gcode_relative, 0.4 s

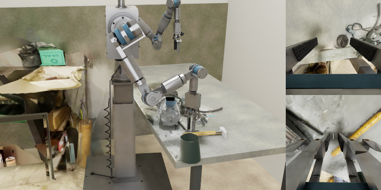R 369 -295 26, 0 0 -100, 69 -72 0, 23. L 411 399 323, 3 -3 -100, 2 -100 3, 93. Base. Camera -74 -1976 857, 9 93 -34, 100 -10 0

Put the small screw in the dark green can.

T1 G91 G1 X-0.6 Y0.3 Z-10.7 A0.0 B0.1 C-0.1 S0.0
